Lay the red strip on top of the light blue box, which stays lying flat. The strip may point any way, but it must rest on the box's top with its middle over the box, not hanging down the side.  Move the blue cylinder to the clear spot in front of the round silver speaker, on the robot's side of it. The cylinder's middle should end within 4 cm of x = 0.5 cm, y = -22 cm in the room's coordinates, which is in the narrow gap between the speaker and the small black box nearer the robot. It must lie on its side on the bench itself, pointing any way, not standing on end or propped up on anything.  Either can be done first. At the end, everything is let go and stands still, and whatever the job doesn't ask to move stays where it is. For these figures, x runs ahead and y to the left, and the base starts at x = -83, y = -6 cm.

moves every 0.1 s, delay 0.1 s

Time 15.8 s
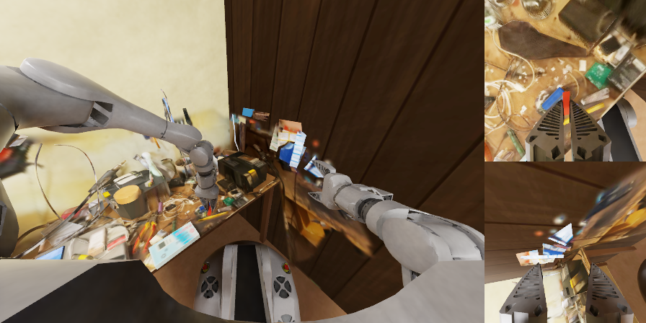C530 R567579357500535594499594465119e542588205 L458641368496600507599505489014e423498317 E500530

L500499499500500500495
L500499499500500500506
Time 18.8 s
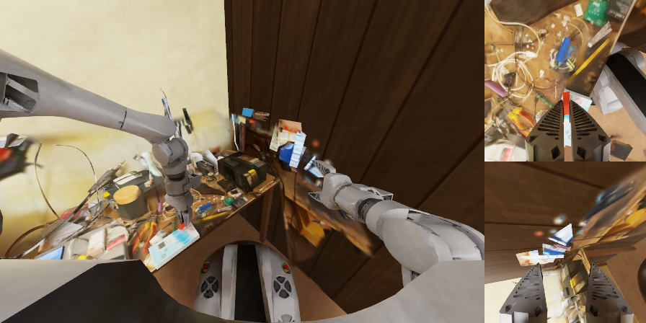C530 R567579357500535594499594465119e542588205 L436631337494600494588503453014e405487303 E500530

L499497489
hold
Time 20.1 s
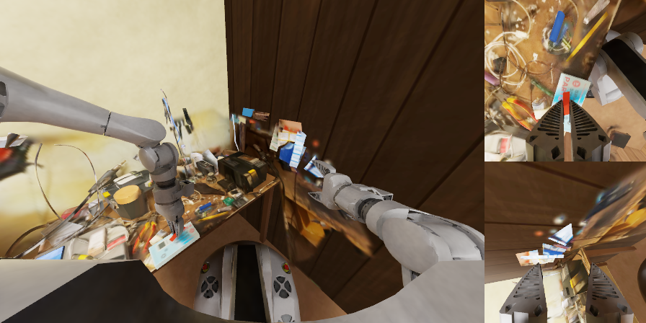C530 R567579357500535594499594465119e542588205 L433632329494599492587501451014e400488299 E500530

L502507498
L502503498499499499519
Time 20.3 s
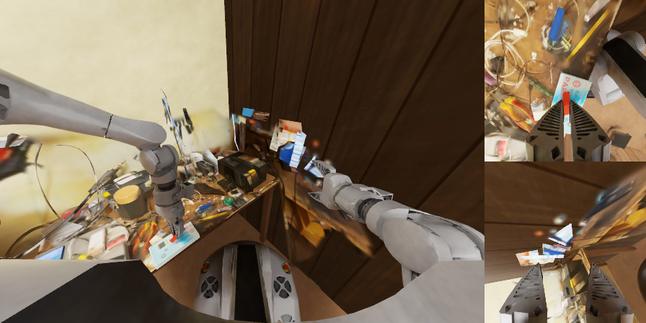C530 R567579357500535594499594465119e542588205 L433634329494599492587501451014e400489300 E500530

L502501499499500499519
L501501499500500499513
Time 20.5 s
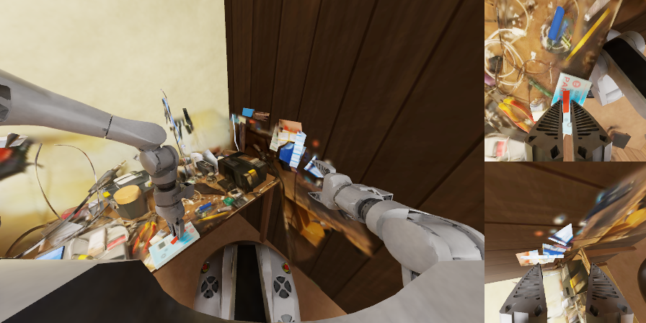C530 R567579357500535594499594465119e542588205 L434634329495599491587500451025e400489300 E500530

hold
hold
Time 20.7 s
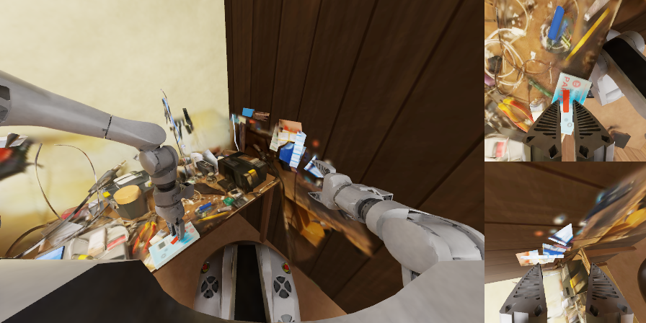C530 R567579357500535594499594465119e542588205 L434635329495599491587500451031e400490299 E500530

hold
hold
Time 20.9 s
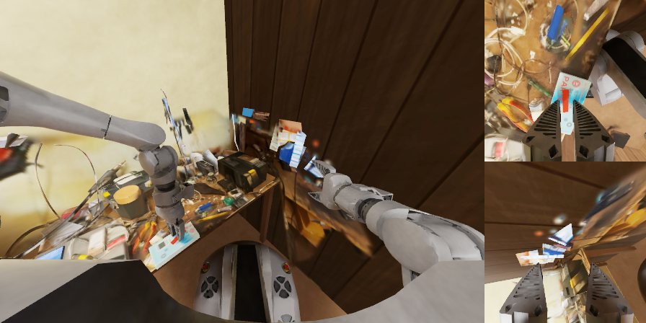C530 R567579357500535594499594465119e542588205 L434635328495599491587500451032e400490299 E500530

L501493501
L501486501
L502482502
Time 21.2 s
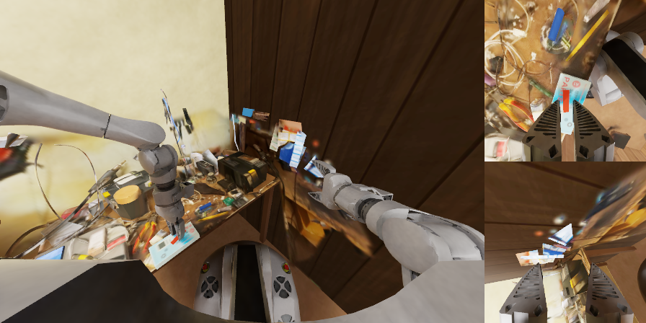C530 R567579357500535594499594465119e542588205 L434633329495600492587500451032e400489299 E500530

L503482504e508486499
L502488504e508489501
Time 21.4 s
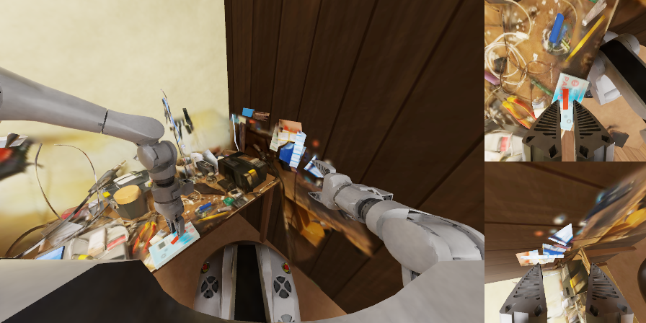C530 R567579357500535594499594465119e542588205 L434630329495600491587500451032e400487298 E500530

L502494502
L502499499
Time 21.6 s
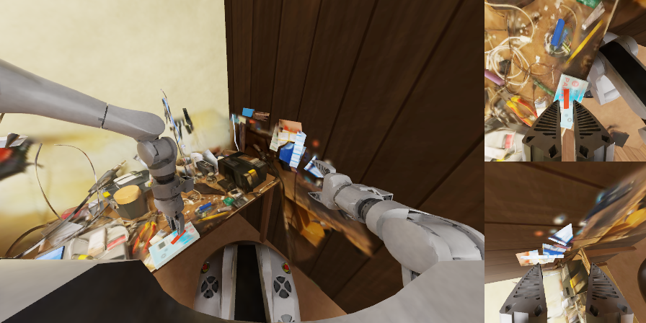C530 R567579357500535594499594465119e542588205 L434628330495600492587500451032e401485298 E500530

L502500498
L502500498
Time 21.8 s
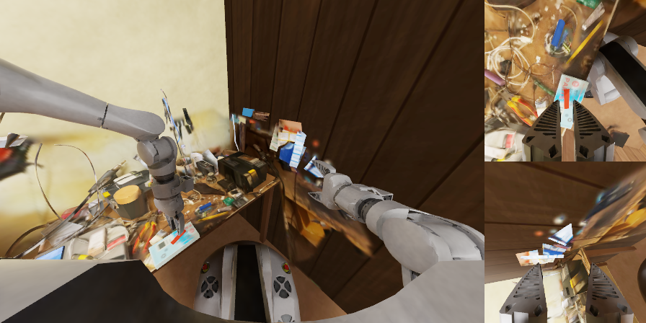C530 R567579357500535594499594465119e542588205 L434628330495600492587500451032e401485298 E500530

L502499498
L502499499
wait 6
L501501502e501500501
L503504511502501498500e500502501
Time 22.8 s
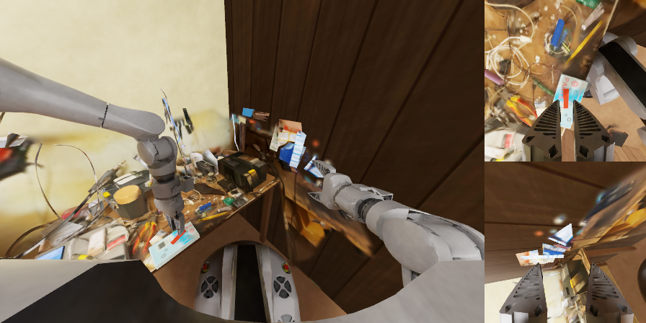C530 R567579357500535594499594465119e542588205 L434628331496600491587500451032e401485298 E500530

L505508521505501496500e497504500
L507510533509502495500e495506499
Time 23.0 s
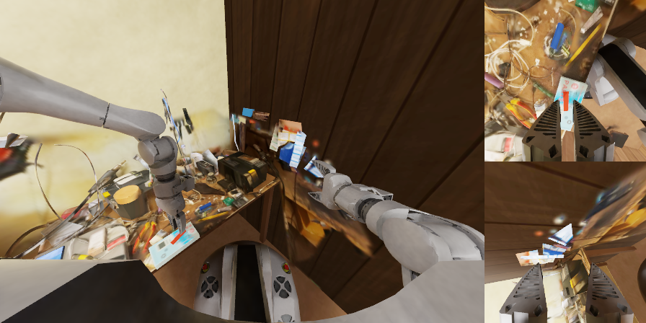C530 R567579357500535594499594465119e542588205 L435628333497600493587499450032e401485298 E500530

L510510540511504493500e493508498
L513509543511505491500e492510498
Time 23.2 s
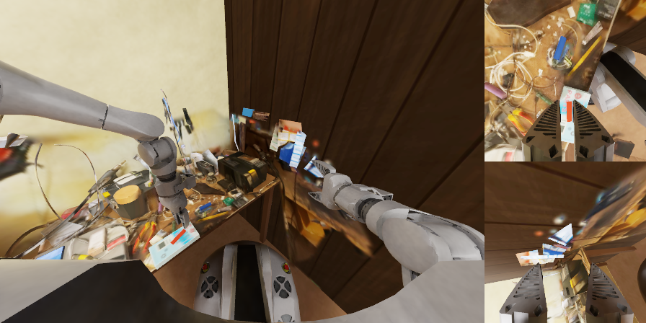C530 R567579357500535594499594465119e542588205 L437630341501600500585499448032e400486298 E500530

L515507545511507491500e492511498
L515504544511509491500e492511498
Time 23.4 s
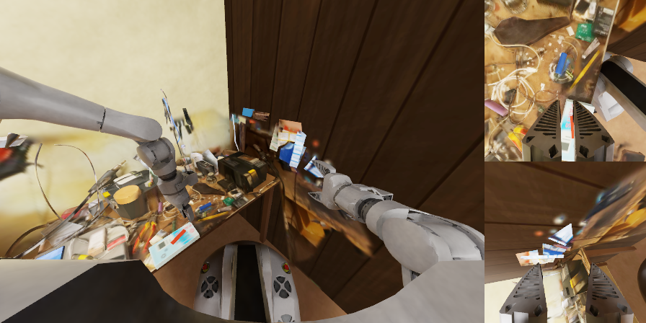C530 R567579357500535594499594465119e542588205 L440631350508599508583498444032e399488298 E500530

L515502538510510491500e491511496
L514500532510511492500e491510496
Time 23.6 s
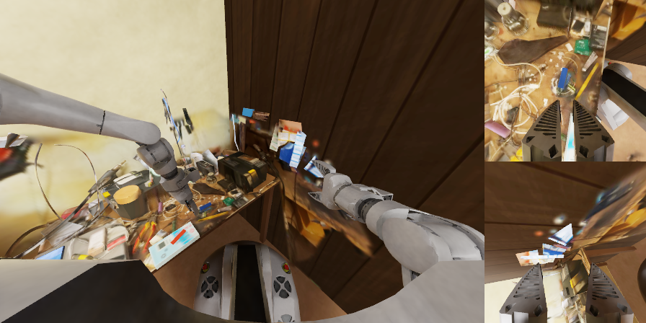C530 R567579357500535594499594465119e542588205 L443632359515598515578498438032e398490297 E500530

L512500525508512493500e492509496
L510499518506512494500e493509496
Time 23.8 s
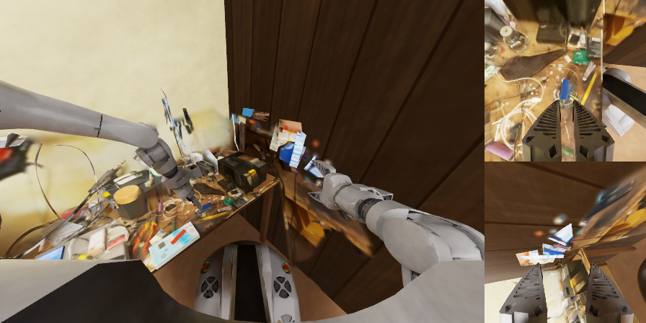C530 R567579357500535594499594465119e542588205 L446631366522596520572498431032e396492296 E500530

L507499512505511496500e494508496
L504500507504508498500e495506497
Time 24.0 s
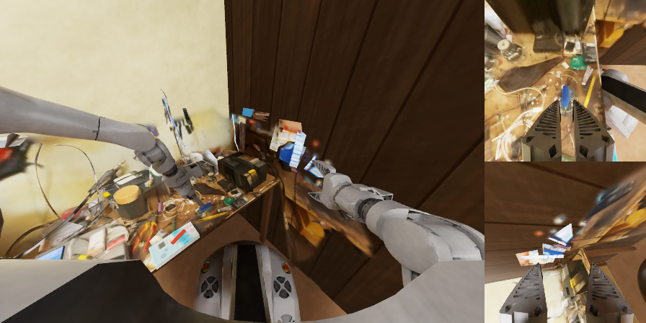C530 R567579357500535594499594465119e542588205 L448631369527594522566499425032e395493296 E500530

L502500504502505499500e497504498
Le499502499
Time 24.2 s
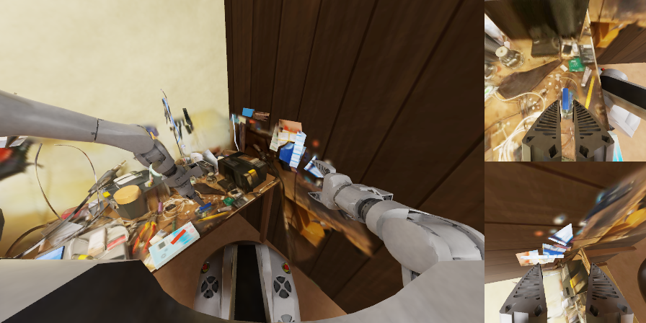C530 R567579357500535594499594465119e542588205 L449631370529593522562500421032e394494295 E500530

hold
hold
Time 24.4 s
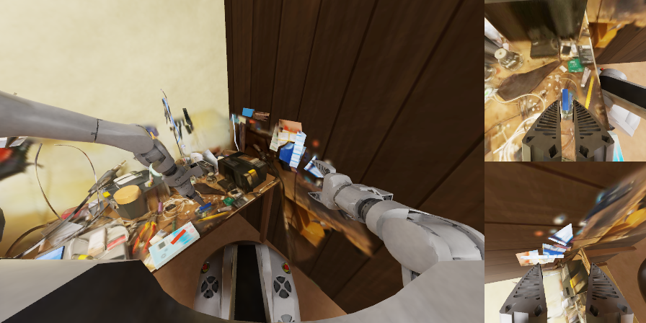C530 R567579357500535594499594465119e542588205 L449630370530593522561499421032e394494295 E500530

hold
hold
hold
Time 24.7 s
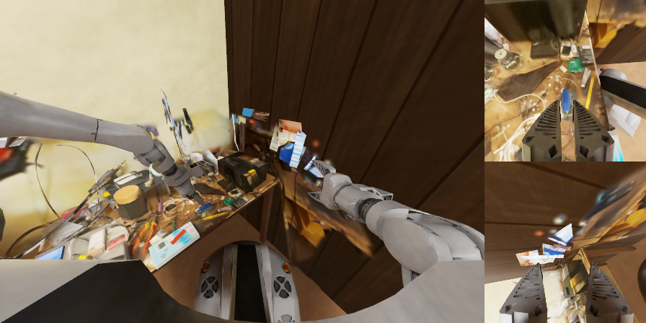C530 R567579357500535594499594465119e542588205 L449630370530593522561500421032e394494295 E500530

hold
hold
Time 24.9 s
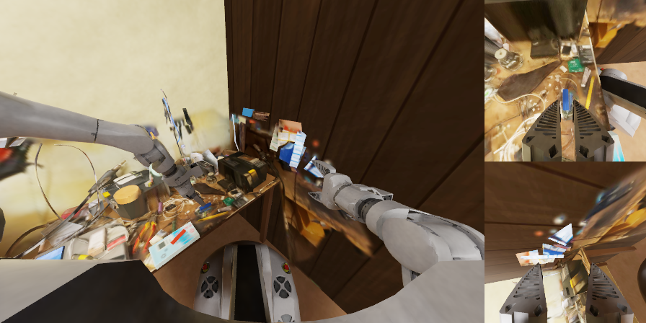C530 R567579357500535594499594465119e542588205 L449631370530593523561500421032e394495295 E500530

hold
L500506500500499500500
L500512500500498500500
L500514500500497500500
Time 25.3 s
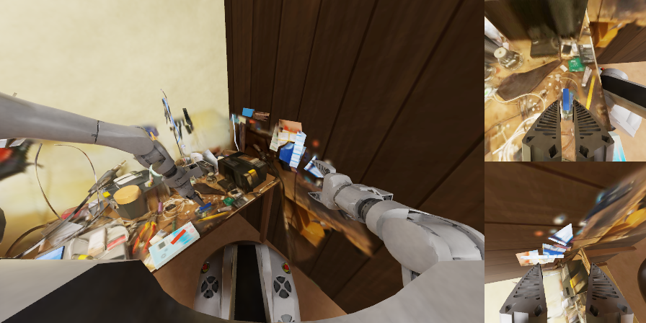C530 R567579357500535594499594465119e542588205 L448632370529593523561500421032e394495296 E500530

L502514500
L503513501
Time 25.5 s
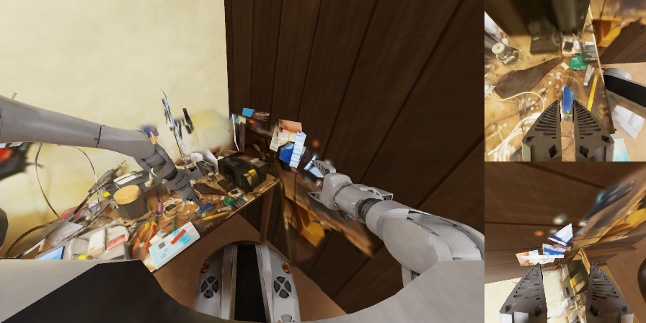C530 R567579357500535594499594465119e542588205 L448635370529593523563500422032e394497297 E500530

L503508501500499499500
L503507501
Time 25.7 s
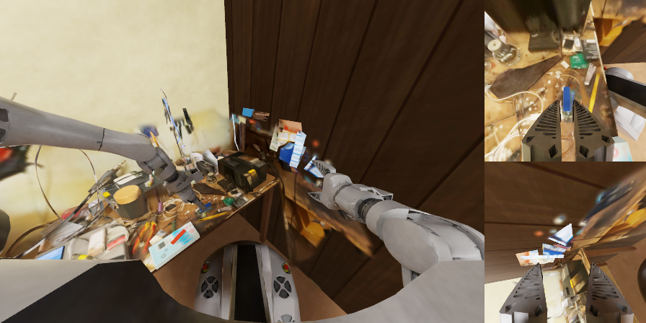C530 R567579357500535594499594465119e542588205 L448638371529593523563500422032e395498298 E500530

L503507501
L503505501500499500495
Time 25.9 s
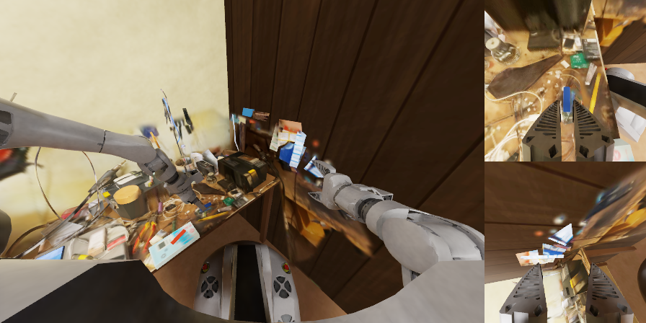C530 R567579357500535594499594465119e542588205 L448639371529593524563500423032e395499298 E500530

L503501501500500500495
L502499500500500500490
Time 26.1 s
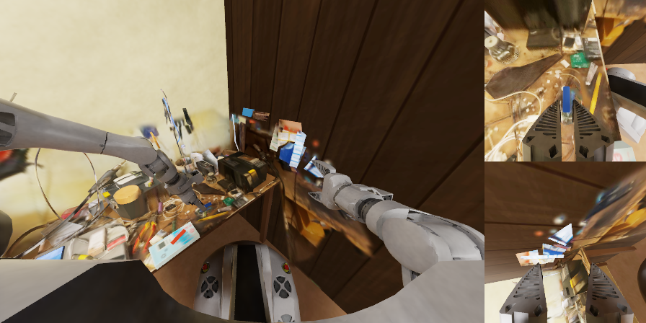C530 R567579357500535594499594465119e542588205 L449640371529593524564500423029e395499299 E500530

L501499500500500500490
L501499500500500500490
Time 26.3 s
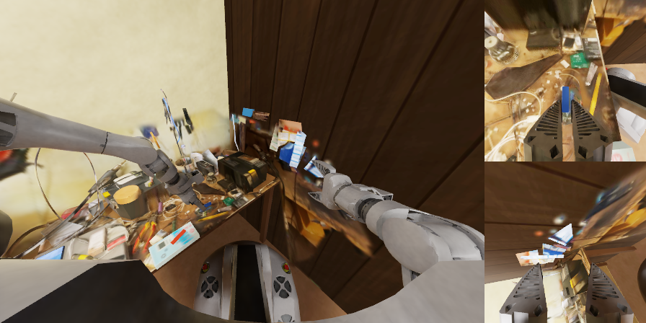C530 R567579357500535594499594465119e542588205 L449640371529593524564500423021e395499299 E500530

L501499500500500500491
L501499500500500500491
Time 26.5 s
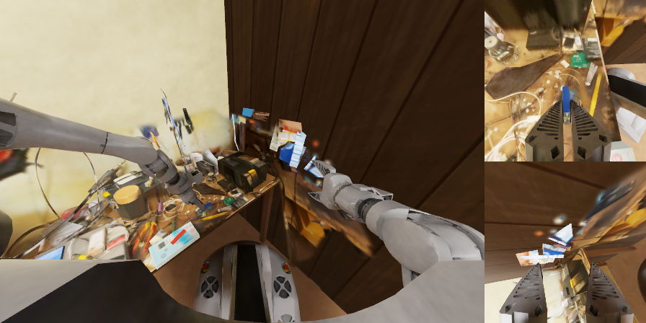C530 R567579357500535594499594465119e542588205 L449640371529593524564500423017e395499299 E500530

L501499500500500500495
L501499500500500500495
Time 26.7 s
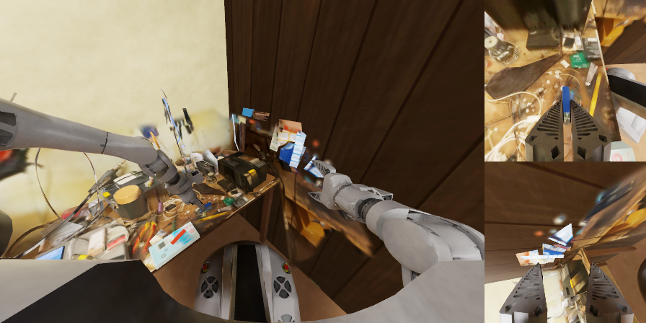C530 R567579357500535594499594465119e542588205 L449640371529593524564500423017e395499299 E500530

L501493501500500500495
L500487501500500500505
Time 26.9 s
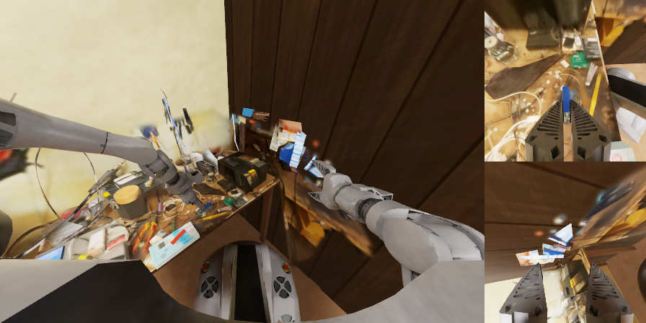C530 R567579357500535594499594465119e542588205 L449640371529593524564500423017e395499299 E500530

L501481503
L502478505
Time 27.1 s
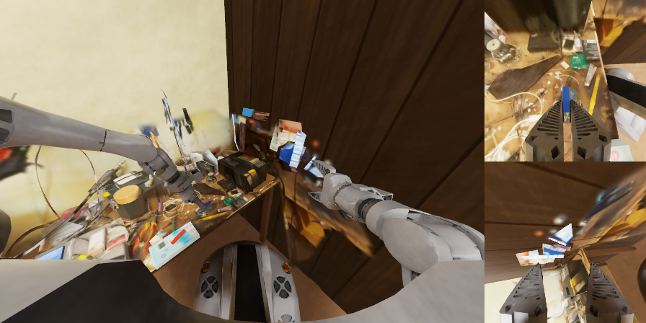C530 R567579357500535594499594465119e542588205 L449637371529593524563500423017e395498298 E500530

L502480508
L502483509
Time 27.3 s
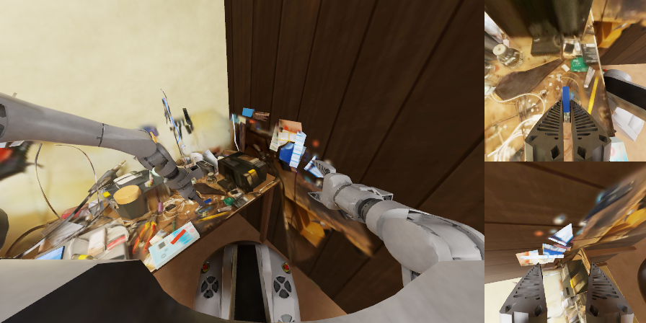C530 R567579357500535594499594465119e542588205 L449633372529593524564500423017e395496297 E500530

L501491506
L501496503
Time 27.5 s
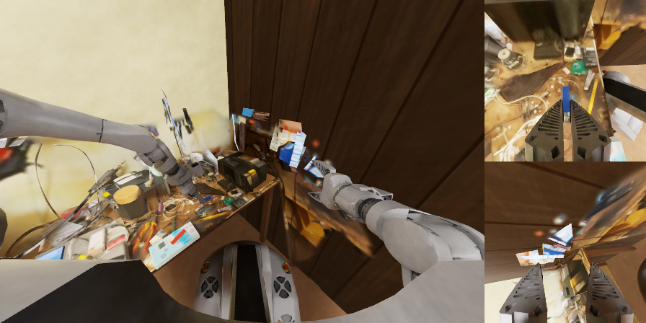C530 R567579357500535594499594465119e542588205 L449631373529593524564500423017e395495297 E500530

hold
hold
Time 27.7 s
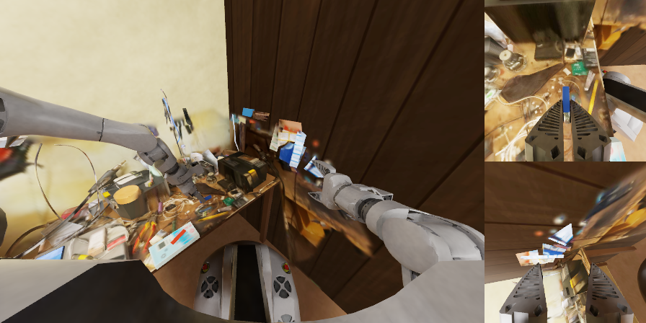C530 R567579357500535594499594465119e542588205 L449630374529593524564500423017e396494297 E500530

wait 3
L498500503e501500501
L492502512500498501500e506500507
L486504524499496503500e514501515
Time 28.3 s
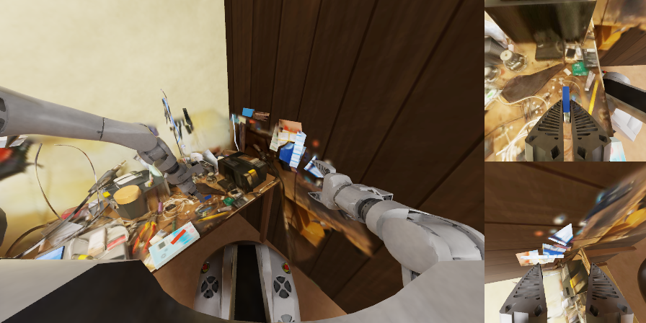C530 R567579357500535594499594465119e542588205 L448630375529593524564500423017e396494298 E500530

L484505533499495504500e521503522
L484507538498494504500e527505527
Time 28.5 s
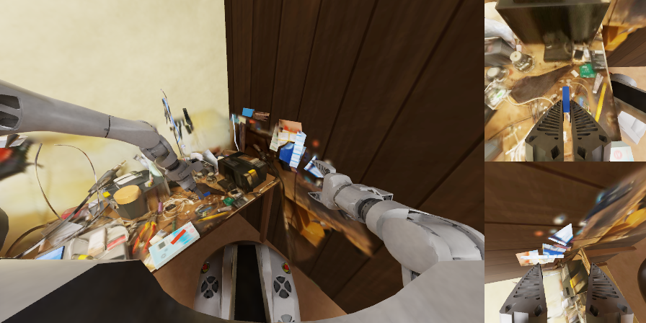C530 R567579357500535594499594465119e542588205 L446630381526593525567501426017e399494301 E500530

L490505543499493503500e532508529
L498504546499493502500e536511529
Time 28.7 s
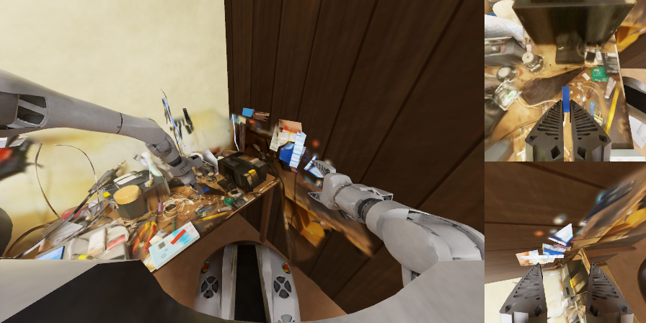C530 R567579357500535594499594465119e542588205 L443630390523594525570502429017e405495307 E500530

L507503545500494500500e538514528
L515503541500495499500e538516525
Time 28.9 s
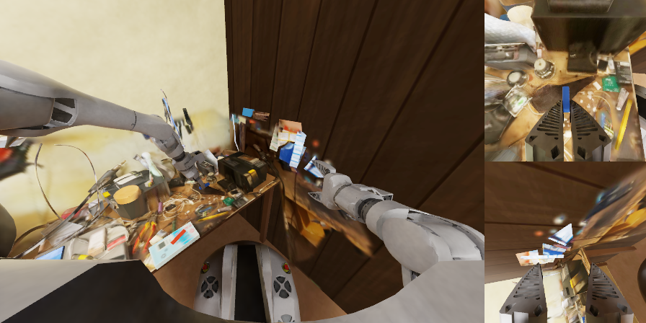C530 R567579357500535594499594465119e542588205 L443629400521594527574502433017e412497312 E500530

L522501537501496498500e535517520
L523503528500496497500e531516516
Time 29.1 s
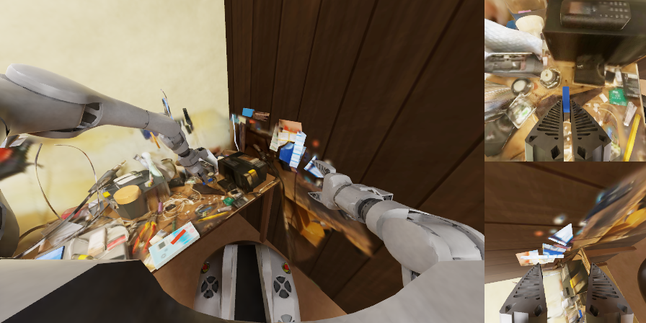C530 R567579357500535594499594465119e542588205 L446629410521593528577502436017e419500317 E500530

L519504519500497498500e524513511
L513504510e515508506
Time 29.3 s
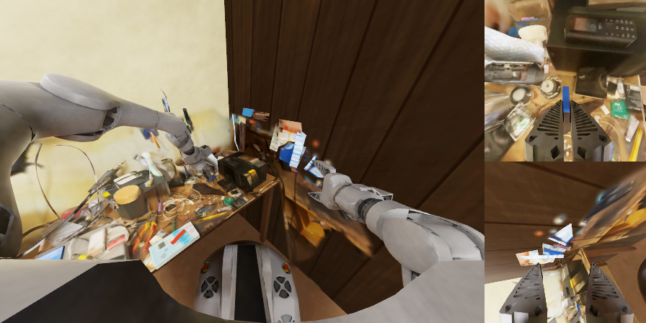C530 R567579357500535594499594465119e542588205 L450628415523593530578501438017e425503320 E500530

L505504502e506504502
L501503499
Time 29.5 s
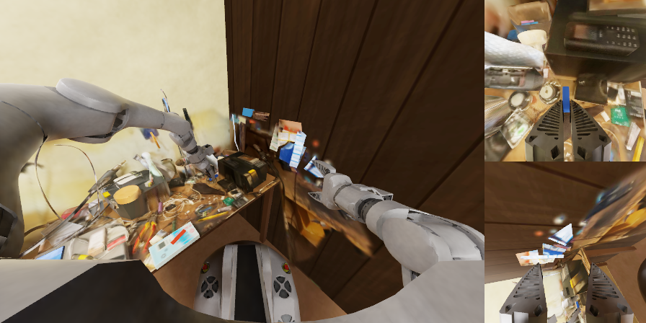C530 R567579357500535594499594465119e542588205 L453628417523593530579501438017e428504321 E500530

L499503498
L499503498
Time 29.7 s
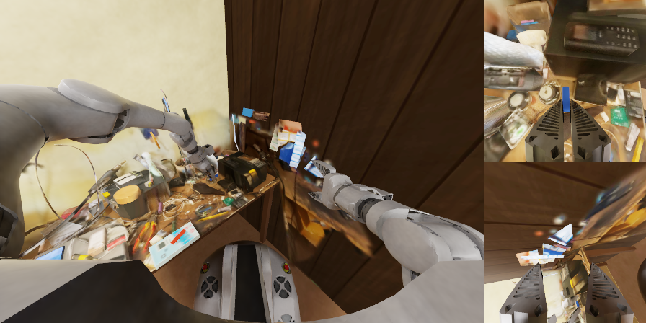C530 R567579357500535594499594465119e542588205 L453628417523593530579500438017e428504321 E500530

L499503499
L498503499
